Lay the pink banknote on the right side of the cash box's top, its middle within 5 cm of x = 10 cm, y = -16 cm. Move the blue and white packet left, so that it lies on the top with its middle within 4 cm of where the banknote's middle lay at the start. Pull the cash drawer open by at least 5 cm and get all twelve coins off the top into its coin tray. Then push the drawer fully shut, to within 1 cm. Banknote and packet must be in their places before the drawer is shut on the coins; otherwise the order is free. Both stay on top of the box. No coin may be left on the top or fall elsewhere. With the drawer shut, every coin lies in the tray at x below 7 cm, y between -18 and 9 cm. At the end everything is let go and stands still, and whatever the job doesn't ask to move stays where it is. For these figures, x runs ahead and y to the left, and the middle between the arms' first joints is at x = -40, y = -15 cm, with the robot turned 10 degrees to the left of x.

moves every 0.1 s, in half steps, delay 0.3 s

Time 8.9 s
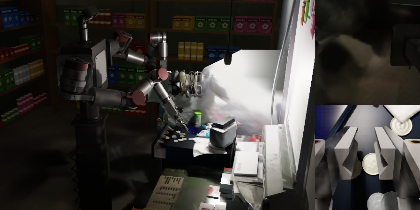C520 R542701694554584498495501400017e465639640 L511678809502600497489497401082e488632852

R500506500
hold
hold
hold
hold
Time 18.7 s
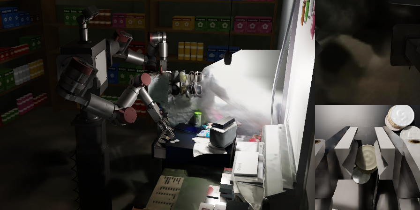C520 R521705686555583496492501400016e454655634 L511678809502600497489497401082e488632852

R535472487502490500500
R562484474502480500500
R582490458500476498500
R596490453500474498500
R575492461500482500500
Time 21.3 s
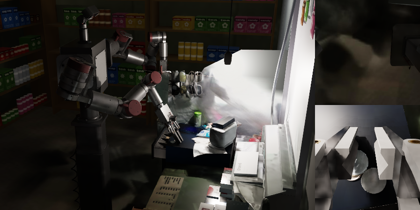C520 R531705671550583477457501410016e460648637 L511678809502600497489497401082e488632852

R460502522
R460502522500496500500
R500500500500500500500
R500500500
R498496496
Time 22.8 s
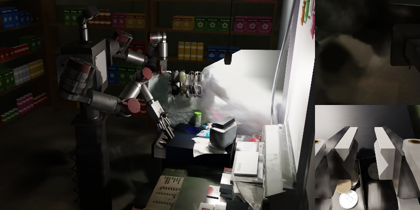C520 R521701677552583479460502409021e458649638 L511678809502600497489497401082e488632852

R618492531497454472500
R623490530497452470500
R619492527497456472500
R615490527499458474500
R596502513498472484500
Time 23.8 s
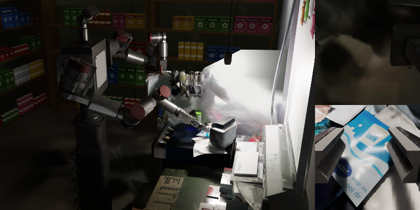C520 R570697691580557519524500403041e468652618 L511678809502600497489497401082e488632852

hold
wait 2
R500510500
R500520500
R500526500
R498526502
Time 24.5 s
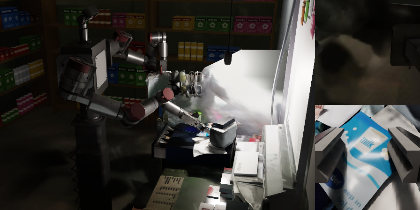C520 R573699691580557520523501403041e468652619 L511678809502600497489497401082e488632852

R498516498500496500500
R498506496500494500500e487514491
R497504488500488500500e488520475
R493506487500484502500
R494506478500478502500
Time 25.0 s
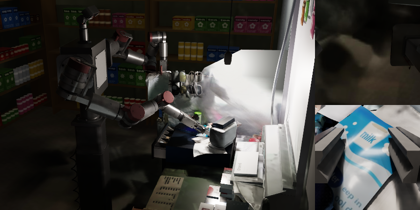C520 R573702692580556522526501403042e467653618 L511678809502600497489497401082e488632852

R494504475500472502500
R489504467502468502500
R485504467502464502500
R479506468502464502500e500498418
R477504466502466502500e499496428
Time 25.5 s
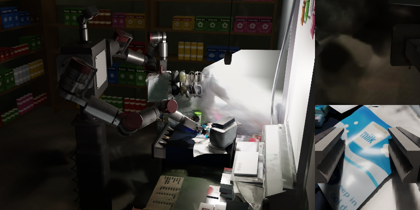C520 R571702689573556539547500412042e467657604 L511678809502600497489497401082e488632852

R473504472502470504500
R474502476502472502500
R476502480502476502500
R480504484500482504500
R487502489500488502500
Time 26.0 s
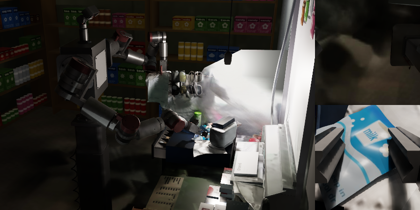C520 R565702683556556561574499433042e468656586 L511678809502600497489497401082e488632852

R489502493500492502500e492506503
R493492495e494506505
R496480500
R503462506500504500483
R509452507500508498483
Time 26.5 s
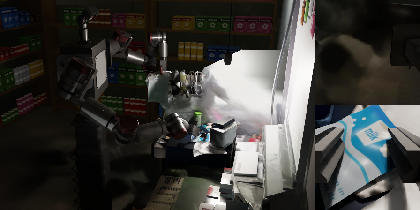C520 R561702680547557568582500443042e468655582 L511678809502600497489497401082e488632852

R522454524500524498489
R534458539500540498500
R533458547497538494500e504508588
R529462545498534496500e500506600
R517476534498526498500
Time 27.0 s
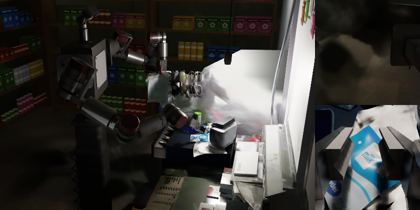C520 R563694683555558560573503431025e470653584 L511678809502600497489497401082e488632852

R508484525498514498500
R503490514
R501496506
hold
hold
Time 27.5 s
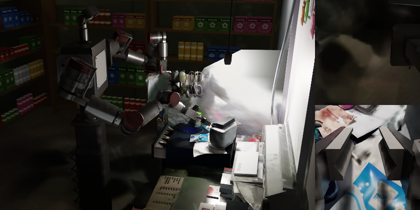C520 R569687691569557544554500416025e471653601 L511678809502600497489497401082e488632852

hold
R493508495500502500518
R489516487500502500518
R475536472500506500511
R466552459500512500500e450544487
R466556461498512502500e449542491
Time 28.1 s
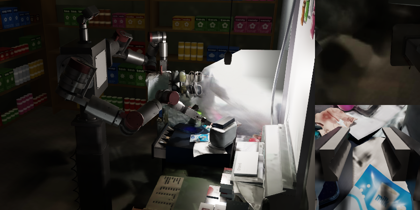C520 R568687691570557544553500415036e470654602 L511678809502600497489497401082e488632852

R467554467500512502500
R478540480
R489534491
R498526496
R500522498
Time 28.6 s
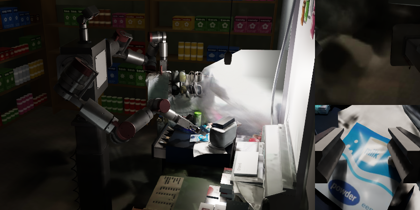C520 R561698682573557537545501411042e460663598 L511678809502600497489497401082e488632852

R500514498500496500500
R500506496500492500500
R501502492500486500500
R505502487498482500500
R506504481500478502500
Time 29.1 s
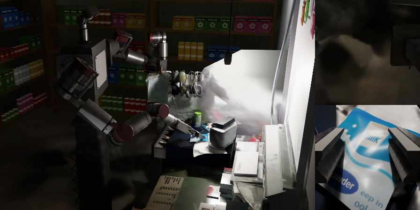C520 R561702682573556539547501412042e458664596 L511678809502600497489497401082e488632852

R506502481500472502500
R508502477500476502500
R506498483502480502500
R503500488500486500500
R503500490502494502500
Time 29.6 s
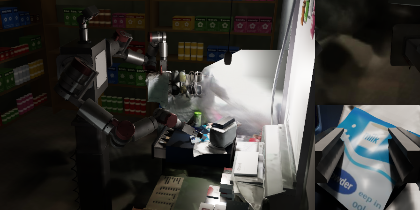C520 R561702680563556554565500424042e463660585 L511678809502600497489497401082e488632852

R501486494
R502470496
R505458512500498498483
R512454525502498496483
R524470560504496496489e513498555
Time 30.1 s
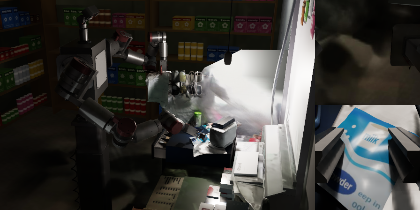C520 R561701678557557559572501430042e466657581 L511678809502600497489497401082e488632852

R533484591507494493500e516500585
R533490617511492493500
R538488623511492493500
R535492609510494495500
R531498593508496497500
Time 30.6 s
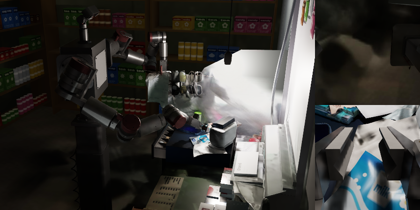C520 R568695691557553563574499433025e469654592 L511678809502600497489497401082e488632852

R522504564
R514506543
R506500525
R499496512
hold
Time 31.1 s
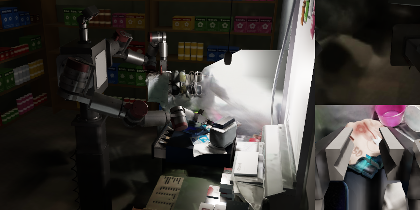C520 R576696712557547568577500436025e473648615 L511678809502600497489497401082e488632852

hold
hold
hold
R500508500
R502516500
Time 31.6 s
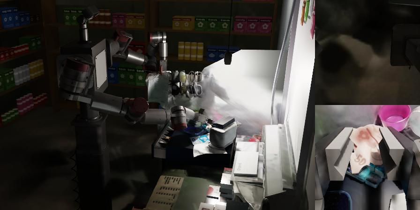C520 R577695714556547568577500436025e473646619 L511678809502600497489497401082e488632852

R500520502
R498518504
R496518502
R496518502
R498510502500504500500
R496502502500510502500
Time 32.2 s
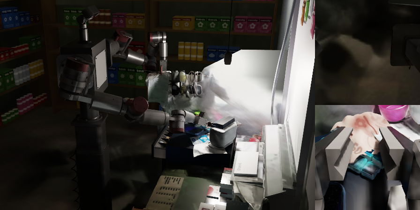C520 R577700714557547568577500436025e472646622 L511678809502600497489497401082e488632852

R496504496498518500500
R495506490498524496500
R493504491495528494500
R491506491493530495500e451524537
R495506486494534497500e443518558
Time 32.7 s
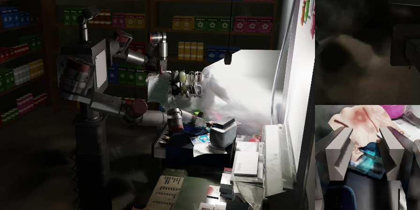C520 R577700714563547562568504427025e470649622 L511678809502600497489497401082e488632852

R491504489496538498500e442508568
R493502491498530498500e459500556
R494498497498520496500e474496541
R492492503496506498500
R496480502
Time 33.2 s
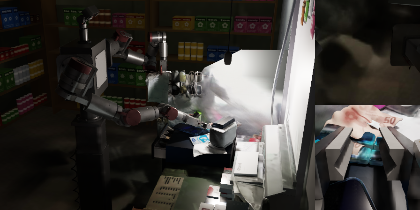C520 R576701712577546543548502412025e462653627 L511678809502600497489497401082e488632852

R500472502
R500472500
R506482501502492500540
R512494503502484500540
R518500498502480502540
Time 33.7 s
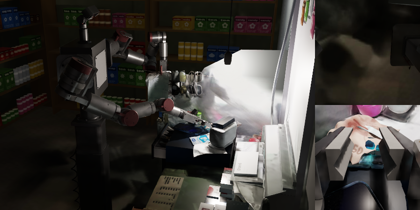C520 R574697712580546538543500410025e459652631 L511678809502600497489497401082e488632852

R520498500500478502527
R522496500502478502515
R522494500504478500506
R520496500504482502500
R516500500504486504500
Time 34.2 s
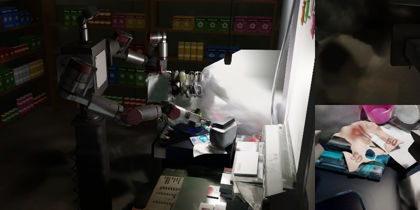C520 R577696714572547551559499419079e465651625 L511678809502600497489497401082e488632852

R510502501504494504500
R504508502
R500506504
hold
hold
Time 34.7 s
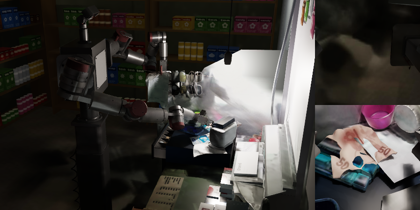C520 R581698713564547561569500428082e471646624 L511678809502600497489497401082e488632852

hold
hold
R496498504500502500460
R495494509500506500460
R495496511500506498460
R495498511498506496471
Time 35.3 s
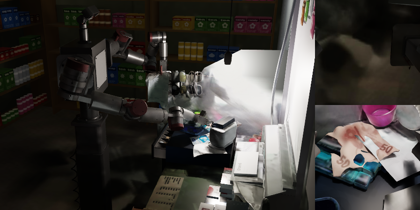C520 R581698714564547561569501427078e471645625 L511678809502600497489497401082e488632852

R495506509498504500486
R496516504498500498495
R498510502
hold
hold
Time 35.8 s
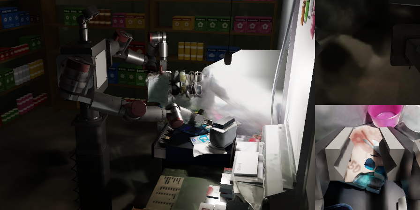C520 R580698716567547557565500424025e469646626 L511678809502600497489497401082e488632852

hold
R500502500
R500504500
hold
R500504500
R500506500
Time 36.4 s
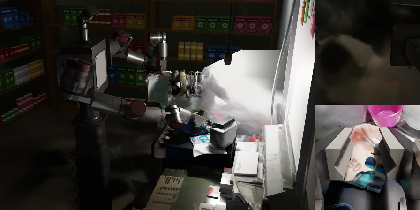C520 R580699716567546558565500424025e469646627 L511678809502600497489497401082e488632852

R500504500
R500504500
R500504500
hold
R500504500
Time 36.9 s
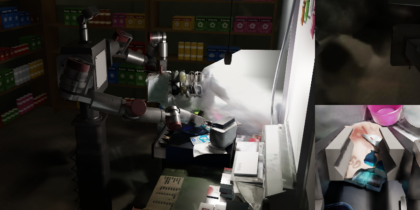C520 R580699716568546557565500424025e469646627 L511678809502600497489497401082e488632852

R500506500
R500500500
R500500500
hold
R500500500
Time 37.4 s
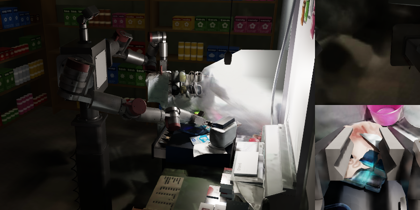C520 R580700716568546558565500424025e469646628 L511678809502600497489497401082e488632852

hold
hold
hold
hold
R500500498500502500500
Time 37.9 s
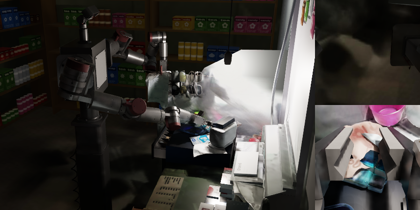C520 R580700717568546558565500424025e468646628 L511678809502600497489497401082e488632852

R500500496500504500500
R497502494498510498500
R497502490498516498500
R495502486496518496500
R494502484498522498500
R495502486496520498500
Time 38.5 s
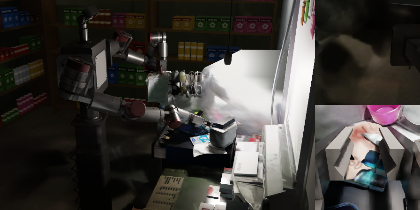C520 R579699716571546554560501420025e467647628 L511678809502600497489497401082e488632852

R495502488496516498500
R495500494498512498500
R498498496498508498500
R500498496
hold
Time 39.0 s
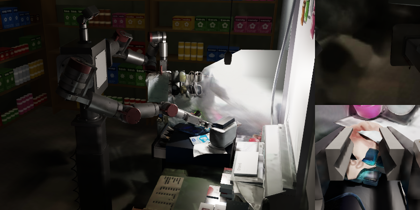C520 R578700713579546540545500411025e462649633 L511678809502600497489497401082e488632852

R504498498
R504498498
R504496496
R504496496
R502498498
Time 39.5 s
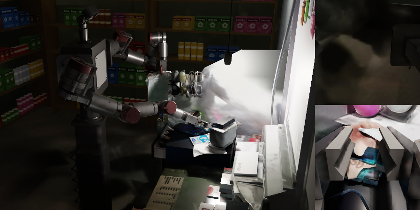C520 R578700712580546538544499410025e461649634 L511678809502600497489497401082e488632852

hold
hold
hold
R500490500
R500482500
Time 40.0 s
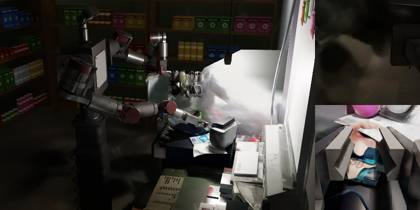C520 R578700712580546538543499410025e461649634 L511678809502600497489497401082e488632852

R502474500
R502468500
R502480502502488500540
R502496502502476500540
R508506495504466502540
R510504499502456502528
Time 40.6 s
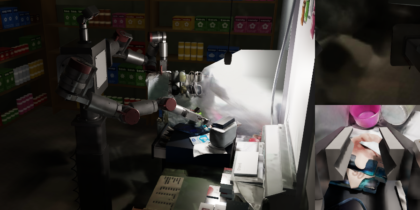C520 R578695713579546540545499411031e461649633 L511678809502600497489497401082e488632852

R514500495504460502515e550474459
R517494492506464501506e545462484
R517498492506480499500e528468501
R516500494508494501500e513478513
R506502501
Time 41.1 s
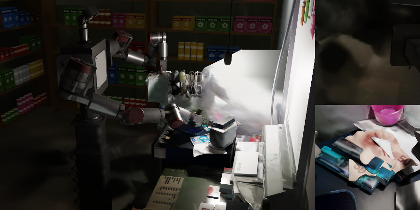C520 R577698714564548561570497429082e468649623 L511678809502600497489497401082e488632852

hold
hold
hold
hold
R504504500500506500500
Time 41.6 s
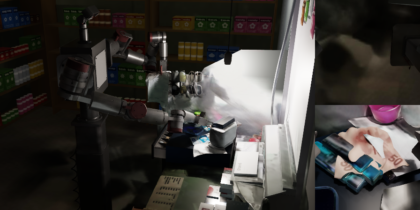C520 R579699713560546566574500433082e471645625 L511678809502600497489497401082e488632852

R508512499500514500500
R506518501500510500500
R502522504500506500500
R500520504
R499516506
R500506504502502502495
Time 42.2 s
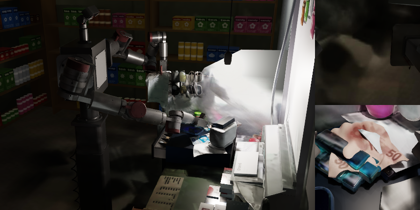C520 R581702712564546561570499428082e469645627 L511678809502600497489497401082e488632852

R500498504502502502495
R500498502500500500493
R500500500500500500493
R500500500500500500493
R500500500500500500493
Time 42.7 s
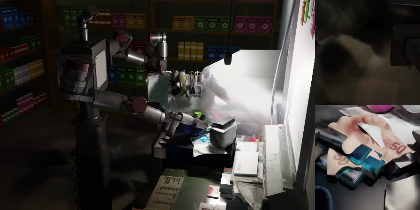C520 R581704713565546561568500427078e469641633 L511678809502600497489497401082e488632852

R500502500500500500493
R500502500500500500493
R500500500500500500493
R500500500500498500495
R500500500500500500506
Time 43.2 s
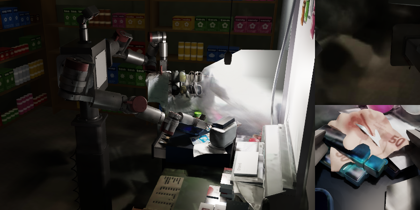C520 R581704713565546561568500427071e469640633 L511678809502600497489497401082e488632852

R500500500
hold
hold
hold
hold
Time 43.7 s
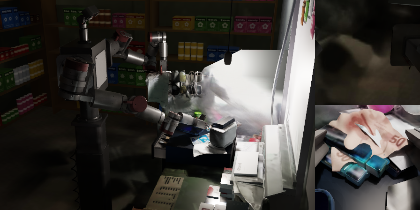C520 R581704714565546561568501427070e469640633 L511678809502600497489497401082e488632852

hold
R500492498
R500482500
R497476492
R497468490
R499468488495498494500
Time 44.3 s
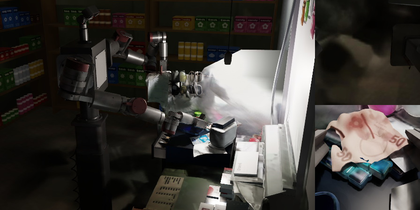C520 R581702714565546561568502426070e469643631 L511678809502600497489497401082e488632852

R497476488
R497488494
R502498496
hold
hold
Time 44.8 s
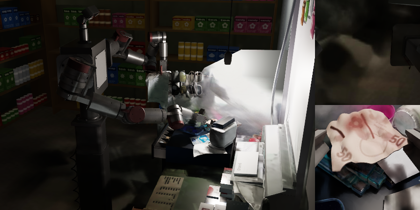C520 R580695713565545561568500427070e469649622 L511678809502600497489497401082e488632852

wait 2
R489500491500504500500
R480500480500510500500
R455506452496522500500
R435506434496530498500
R417508412494540497506e370582503
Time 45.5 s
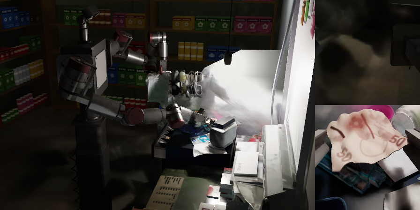C520 R578694712566545559566501425069e466652621 L511678809502600497489497401082e488632852

R406518405494544501500
R399516411498544502500
R397514412498546502506
R400510417498544502500e388512523
R402508421498542502500e414508506
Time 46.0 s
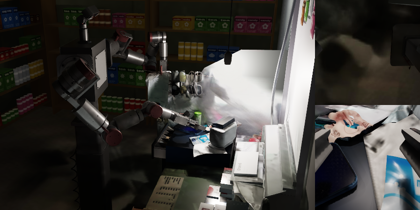C520 R560694692582545534538500408064e440667621 L511678809502600497489497401082e488632852

R430510436496532498500
R452516456498524500500
R472530479498512500500e498510480
R487544491e522518460
R501538490
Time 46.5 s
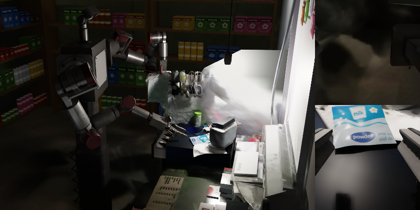C520 R539696672589546502502501400061e416671626 L511678809502600497489497401082e488632852

R501532494
R500518498e514506483
R500504498e515506485
R504498500500500500522
R502500500502500500523
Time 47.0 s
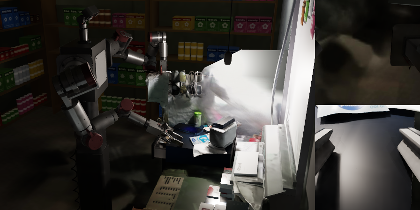C520 R535705670589546499499500400061e416672622 L511678809502600497489497401082e488632852

R500498500500500500516
hold
hold
hold
hold
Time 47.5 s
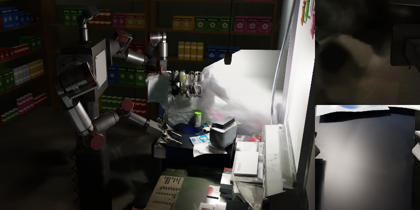C520 R536706670589546499499500400083e418673621 L511678809502600497489497401082e488632852

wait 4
R500488502
R500474504
R507456513502498500500e534500495
R516442521502494500500e550498493
R544458540500476498500
R564482560502460498500
R585492570502448500500e613492423
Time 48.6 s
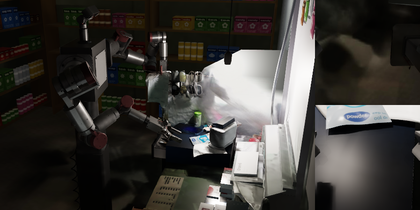C520 R536699672588547500500500400083e423672620 L511678809502600497489497401082e488632852

R598494577500442500500e641472416
R604492576502442498500
R608488578504442498500
R599484567502450500500
R592484559502454502500e618400511
